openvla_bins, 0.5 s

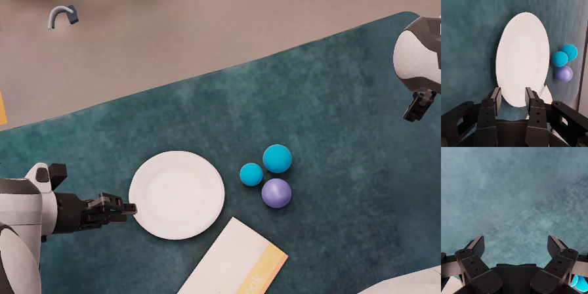R 375 -92 911, 0 42 91, -48 80 -37, 84. L -196 133 961, 73 9 68, 63 -48 -61, 34. Camera 988, 0 -43 -90

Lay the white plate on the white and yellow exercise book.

128 128 128 128 128 128 253 116 123 131 128 123 111 101
